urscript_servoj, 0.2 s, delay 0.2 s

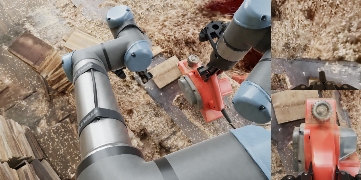R joints -46 -99 -101 -72 90 27, 473 5 170, -1 0 -100, 28 -96 0, 33. L joints -75 -109 -102 -76 79 -106, 523 218 66, -23 -25 -94, 82 48 -32, 0. Camera 194 281 811, 37 -3 -93, -9 -100 0
servoj([-0.7950, -1.7198, -1.7552, -1.2493, 1.5742, 0.4779]) # right
rq_move(160) # right
servoj([-1.3084, -1.9026, -1.7829, -1.3206, 1.3859, -1.8416]) # left
rq_move(255) # left

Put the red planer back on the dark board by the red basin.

servoj([-0.7998, -1.6483, -1.8337, -1.2336, 1.5712, 0.5144]) # right
rq_move(254) # right
